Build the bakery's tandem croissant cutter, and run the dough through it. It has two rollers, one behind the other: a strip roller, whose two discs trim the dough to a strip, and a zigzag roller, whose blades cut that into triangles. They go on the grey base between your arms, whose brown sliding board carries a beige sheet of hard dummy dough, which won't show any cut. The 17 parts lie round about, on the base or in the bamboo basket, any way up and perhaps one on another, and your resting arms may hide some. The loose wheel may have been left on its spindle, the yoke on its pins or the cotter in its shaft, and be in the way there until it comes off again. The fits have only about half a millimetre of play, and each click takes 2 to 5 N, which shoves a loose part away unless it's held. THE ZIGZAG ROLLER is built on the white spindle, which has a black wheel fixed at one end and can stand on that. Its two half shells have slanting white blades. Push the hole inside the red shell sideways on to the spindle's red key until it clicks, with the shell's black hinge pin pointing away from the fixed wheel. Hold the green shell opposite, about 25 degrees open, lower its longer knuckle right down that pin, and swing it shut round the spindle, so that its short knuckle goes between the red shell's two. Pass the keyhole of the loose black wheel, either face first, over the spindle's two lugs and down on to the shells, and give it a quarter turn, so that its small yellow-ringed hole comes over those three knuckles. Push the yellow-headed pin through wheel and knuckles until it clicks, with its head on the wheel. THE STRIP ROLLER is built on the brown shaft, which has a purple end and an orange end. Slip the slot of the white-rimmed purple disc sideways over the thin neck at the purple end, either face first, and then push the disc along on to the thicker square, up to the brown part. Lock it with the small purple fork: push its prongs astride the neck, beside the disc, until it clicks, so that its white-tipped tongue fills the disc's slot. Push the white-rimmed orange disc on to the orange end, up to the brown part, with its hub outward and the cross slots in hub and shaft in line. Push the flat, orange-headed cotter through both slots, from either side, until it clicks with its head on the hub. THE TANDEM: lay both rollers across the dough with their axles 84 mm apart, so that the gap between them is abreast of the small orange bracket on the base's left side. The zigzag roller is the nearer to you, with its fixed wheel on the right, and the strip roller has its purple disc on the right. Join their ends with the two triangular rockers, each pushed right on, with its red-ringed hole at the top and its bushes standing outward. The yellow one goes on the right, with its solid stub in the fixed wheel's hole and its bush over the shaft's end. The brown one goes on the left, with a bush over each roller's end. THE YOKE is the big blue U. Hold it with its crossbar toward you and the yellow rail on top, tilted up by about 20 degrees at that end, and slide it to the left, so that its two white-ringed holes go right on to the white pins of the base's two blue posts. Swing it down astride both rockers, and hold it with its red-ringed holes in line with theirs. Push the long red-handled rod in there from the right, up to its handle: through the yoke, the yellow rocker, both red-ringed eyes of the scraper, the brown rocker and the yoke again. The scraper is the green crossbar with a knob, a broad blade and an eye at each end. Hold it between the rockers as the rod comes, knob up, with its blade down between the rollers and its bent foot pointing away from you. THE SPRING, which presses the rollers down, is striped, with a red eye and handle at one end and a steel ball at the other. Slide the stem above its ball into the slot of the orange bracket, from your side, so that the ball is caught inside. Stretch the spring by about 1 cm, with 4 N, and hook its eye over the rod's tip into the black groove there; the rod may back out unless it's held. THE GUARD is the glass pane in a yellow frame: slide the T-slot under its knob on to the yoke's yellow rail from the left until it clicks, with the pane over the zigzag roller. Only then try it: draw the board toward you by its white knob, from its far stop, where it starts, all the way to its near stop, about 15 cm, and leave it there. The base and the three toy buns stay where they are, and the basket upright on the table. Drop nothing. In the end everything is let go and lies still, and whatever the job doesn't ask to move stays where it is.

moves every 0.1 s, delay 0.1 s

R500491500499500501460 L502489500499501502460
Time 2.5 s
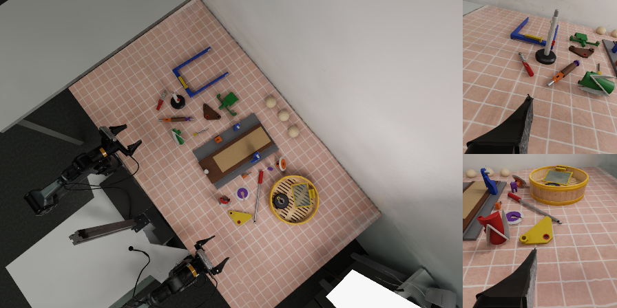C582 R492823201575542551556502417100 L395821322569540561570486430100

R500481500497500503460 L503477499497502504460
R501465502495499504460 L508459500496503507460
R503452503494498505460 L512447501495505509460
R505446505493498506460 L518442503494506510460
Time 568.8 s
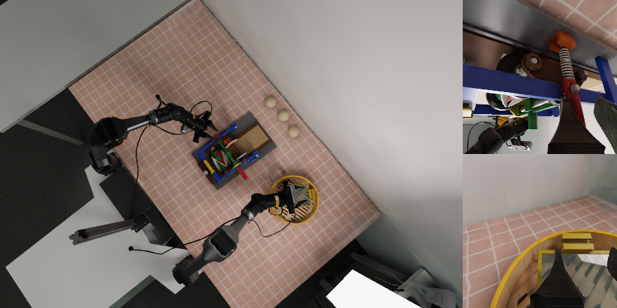C582 R584832256593534516517500401051 L484825322563573476542494591029

hold
R508502500
R514504500501501500500
R516506499
R514510500
R511512502
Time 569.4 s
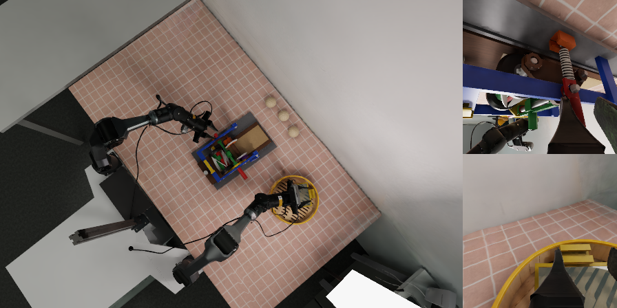C582 R589830255594532514514502401051 L484825322563573476542494591029

R508511504499499503500
R507511505499499503500
R505510504499498502500
R505510504499498502500
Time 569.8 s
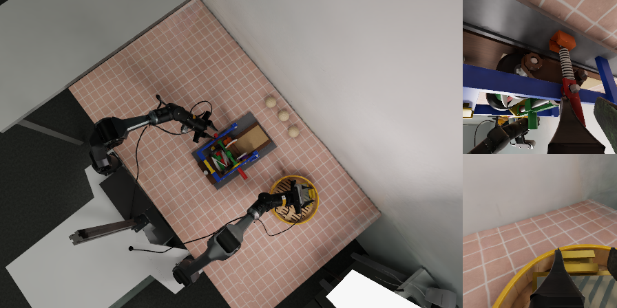C582 R592832255594532514514502401051 L484825322563573476542494591029

R505511503499498502500
R505509504499498502500
R502508504499498502500
R500507504499498502500
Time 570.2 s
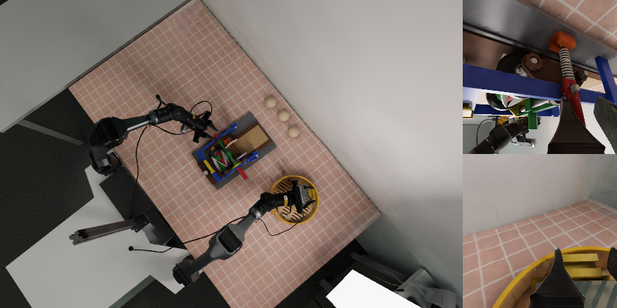C582 R594833255594532514514502401051 L484825322563573476542494591029

R499507503499498503500
R499508503499498503500
R498508503499498502500
R498507503
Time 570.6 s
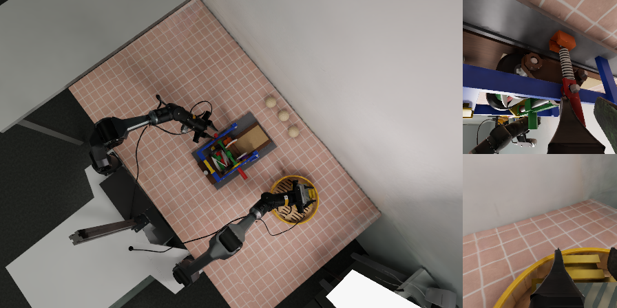C582 R594833256594533514514502401051 L484825322563573476542494591029

R499506503
R499504502
R499502502
hold
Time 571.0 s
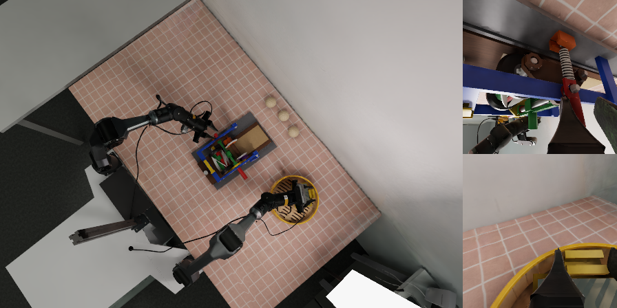C582 R594835256593534515515502401051 L484825322563573476542494591029

hold
R500500500500500500460
R500500500500500500460
R500500500500500500462
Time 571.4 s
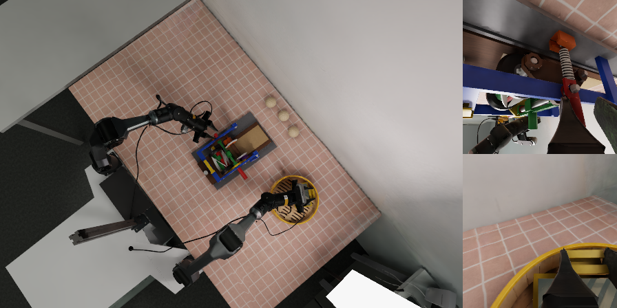C582 R594835256593534515515502401040 L484825322563573476542494591029

R500500500500500500462
R500500500500500500462
R498497500
R495493500
R492489499
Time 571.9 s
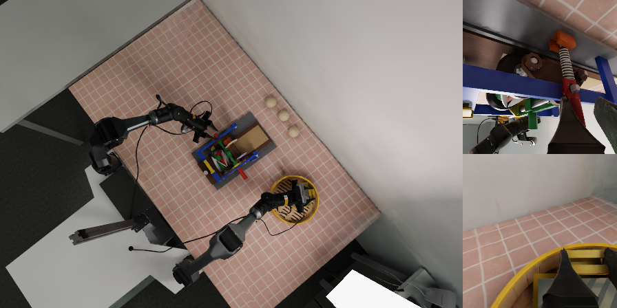C582 R594835256593534515515502401040 L484825322563573476542494591029

R489484499
R487478498
R486475499
R489481499
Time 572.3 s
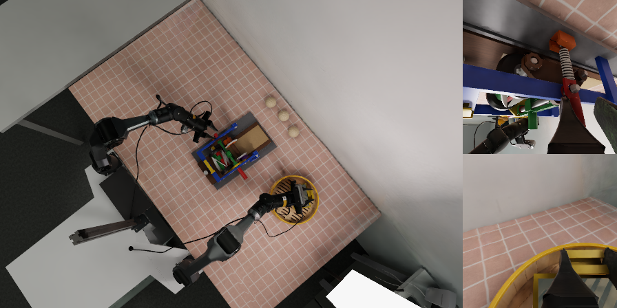C582 R591831255593535515515501401040 L484825322563573476542494591029

R494488499
R497493499
R498495499
R498495498
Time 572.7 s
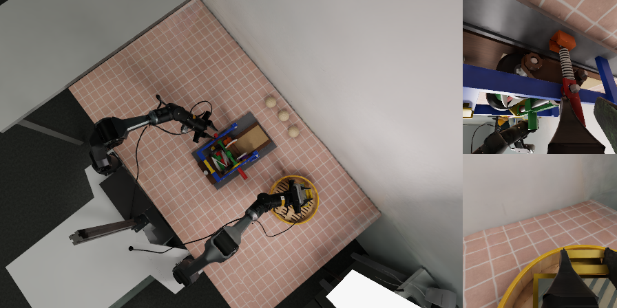C582 R589829256593535516516501401040 L484825322563573476542494591029

R498495498
R499495499
R500496499
R500497499
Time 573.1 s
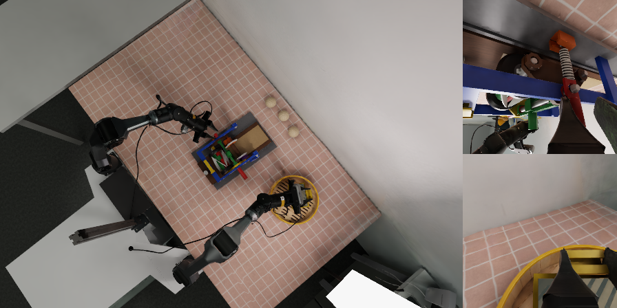C582 R589828256593535515516501401040 L484825322563573476542494591029

R500497499
R500498499
hold
hold
